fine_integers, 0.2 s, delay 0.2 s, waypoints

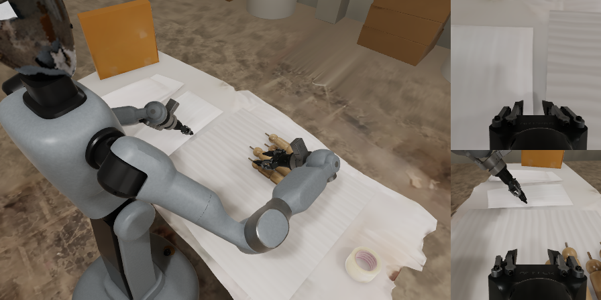R 499 -252 167, 5 83 -56, 100 -6 0, 55. L 507 162 42, 59 2 -81, 3 -100 -1, 35. Camera -172 -649 1077, 50 43 -75, 65 -76 -1
49928,-25244,16676,-16883,-15876,-8966,5547,50698,16243,4215,-29744,-346,-9645,3502

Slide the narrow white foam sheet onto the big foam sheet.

49932,-25266,16659,-16873,-15905,-8968,5531,51864,16284,1938,-29800,-274,-9728,3422
